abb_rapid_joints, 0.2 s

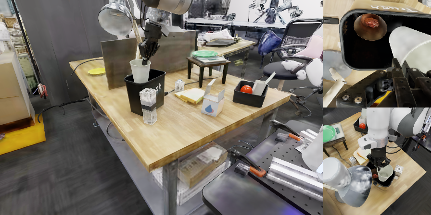R joints 16 22 -6 -108 23 144 -30, 675 156 229, 20 23 -95, -39 91 14, 7. Camera -19 564 447, 71 -50 -49, -59 -81 -2
MoveAbsJ [15.7,21.8,-5.7,-108.5,23.0,144.0,-29.8], vmax, fine, tool0;
g_MoveTo 6.8;

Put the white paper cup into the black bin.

MoveAbsJ [14.6,26.1,-3.9,-109.3,25.9,149.3,-32.9], vmax, fine, tool0;
g_MoveTo 0.0;
